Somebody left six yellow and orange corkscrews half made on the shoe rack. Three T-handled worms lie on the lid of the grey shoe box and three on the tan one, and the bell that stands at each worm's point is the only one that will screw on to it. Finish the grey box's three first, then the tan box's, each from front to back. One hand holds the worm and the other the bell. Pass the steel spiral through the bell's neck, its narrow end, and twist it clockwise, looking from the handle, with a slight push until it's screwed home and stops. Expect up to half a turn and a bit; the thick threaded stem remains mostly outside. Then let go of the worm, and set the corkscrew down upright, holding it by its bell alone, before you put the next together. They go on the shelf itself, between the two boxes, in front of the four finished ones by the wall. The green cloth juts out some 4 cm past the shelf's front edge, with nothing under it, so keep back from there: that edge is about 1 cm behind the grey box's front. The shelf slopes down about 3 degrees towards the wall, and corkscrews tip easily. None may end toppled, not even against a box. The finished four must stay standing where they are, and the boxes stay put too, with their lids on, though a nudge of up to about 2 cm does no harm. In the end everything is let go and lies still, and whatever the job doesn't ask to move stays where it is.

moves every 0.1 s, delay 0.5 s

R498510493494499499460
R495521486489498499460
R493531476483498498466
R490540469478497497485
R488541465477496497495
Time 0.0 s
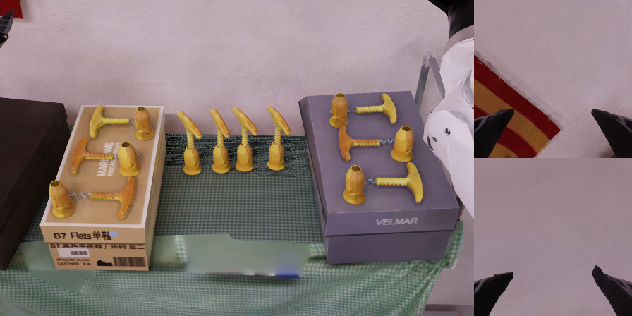C544 R575580420527481594593531480087e594627297 L420586417525517595566569470088e393571276

R489543465477496497500
R488543465477496497500
R488544465476496497500
R488543466475496498500
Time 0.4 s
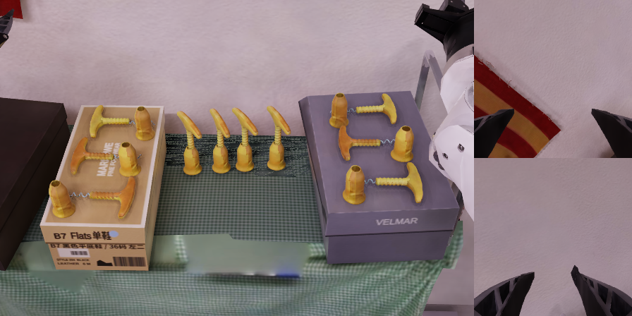C544 R572594411524506597594523476041e596628294 L420586417525517595566569470088e393571276

R488543466476496498500
R487541467477495497500e522462496
R490542468477496496500e528442495
R501531475482499495500
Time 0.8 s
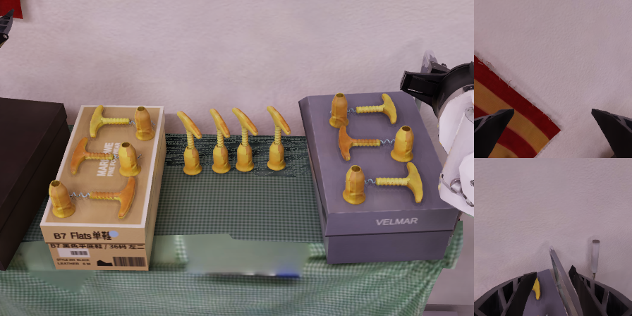C544 R566614396519540589596510475040e600628290 L420586417525517595566569470088e393571276

R500525482486499496500
R500513491493499498500
R502502498
hold
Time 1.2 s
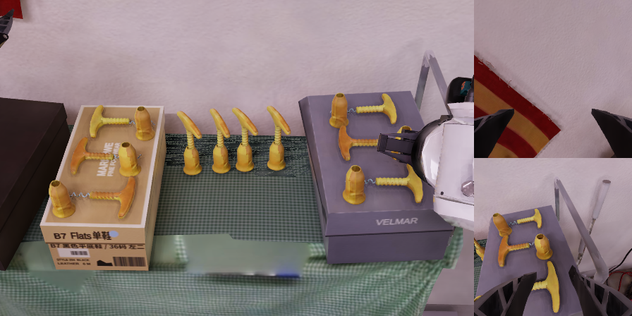C544 R559633382514570570598501480040e603620290 L420586417525517595566569470088e393571276

hold
hold
hold
R501506504
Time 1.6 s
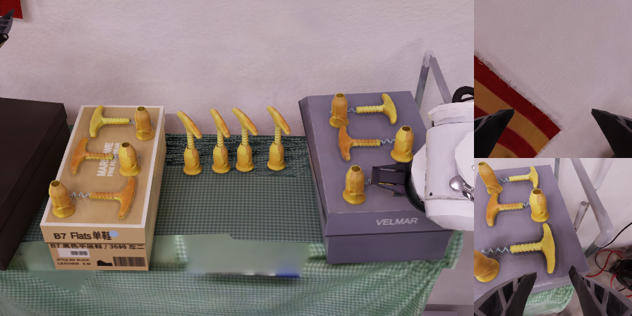C544 R559640377515577561598495481040e606611290 L420586417525517595566569470088e393571276

R502511509
R502518513
R502522516e498493504
R502520514e499490503
R506513511
R503507506
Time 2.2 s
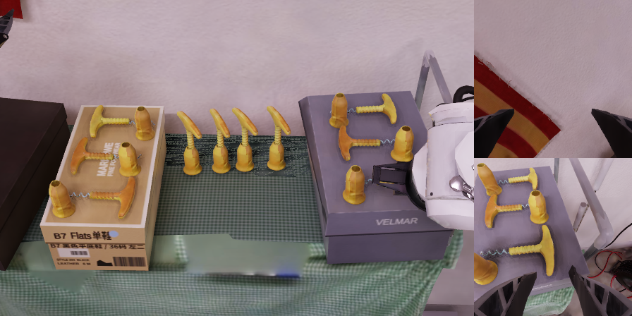C544 R560641379516577562598495481040e606610290 L420586417525517595566569470088e393571276

R500503502
hold
hold
hold
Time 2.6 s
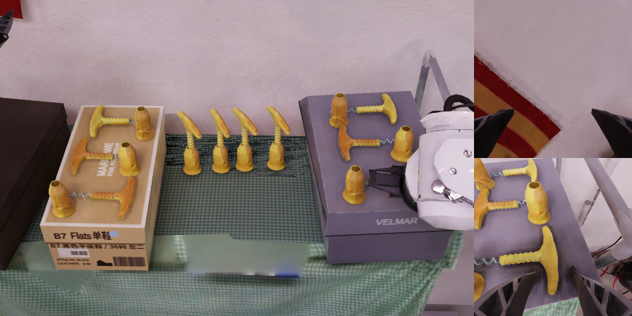C544 R561648385516577561598495481040e606610291 L420586417525517595566569470088e393571276

R499500500500500500460 L500500500500500500460
R499500500500500500460 L500500500500500500460
R499500500500500500474 L500500500500500500462
R500500500500500500486 L500500500500500500481
R500500500500500500486 L500500500500500500493
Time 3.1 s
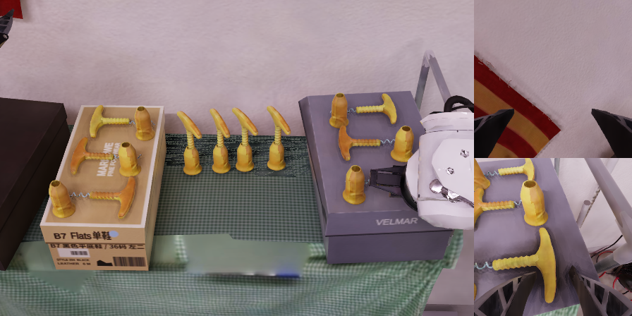C544 R561649385516577561598495481040e606610291 L420586417525517595566569470088e393571276

R500500500500500500486
hold
hold
R500489502 L510502494497502502500
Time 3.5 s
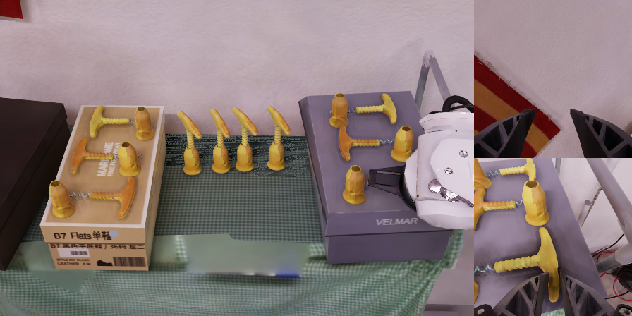C544 R561649385515577561598495481014e605610291 L420586417525517595566569470037e393571276

R500478505 L520505488495504505500
R498460509502499499490 L535505481492506508500
R496450510503499497490e493470510 L545508475489508509500
R484453506509491486490e493469509 L553505471489510510500
R476462501514484475490 L553507470489511511500
R466476494514480472490 L554507470489512511500
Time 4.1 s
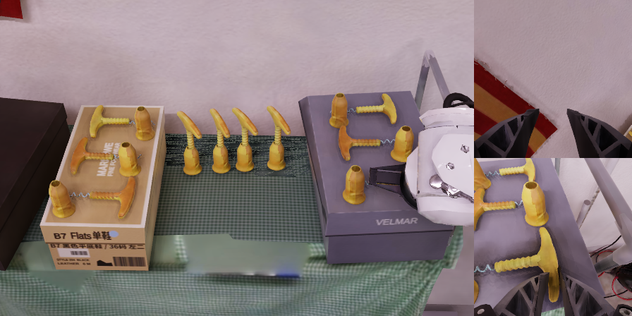C544 R561647385516578561598495481014e605608292 L422587415527520594564570467037e393570276

R467481493515480472490 L553507470489512511500
R466486492515480472490e495484503 L555506470489512510500
R467489491514481472490e495480503 L554507470489512510500
R469489491514481471490 L554509470489513510500
